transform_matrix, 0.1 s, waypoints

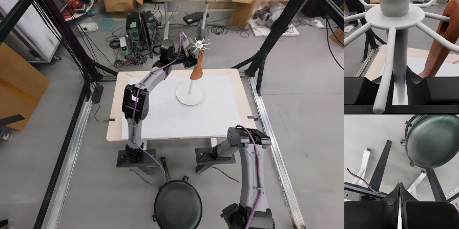R -275 -196 147, -14 -7 -99, -43 90 -1, 0. L 451 -132 321, 23 -97 -2, -97 -23 -1, 18. Camera -196 29 911, 47 -1 -88, -3 -100 0
right matrix: -0.893 -0.428 -0.138 -0.275 -0.421 0.904 -0.074 -0.196 0.156 -0.008 -0.988 0.147; gripper: 0.000
left matrix: -0.004 -0.974 0.225 0.451 -0.019 -0.225 -0.974 -0.132 1.000 -0.008 -0.018 0.321; gripper: 0.018

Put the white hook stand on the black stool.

right matrix: -0.894 -0.425 -0.139 -0.274 -0.419 0.905 -0.076 -0.196 0.158 -0.010 -0.987 0.147
left gripper: 0.000
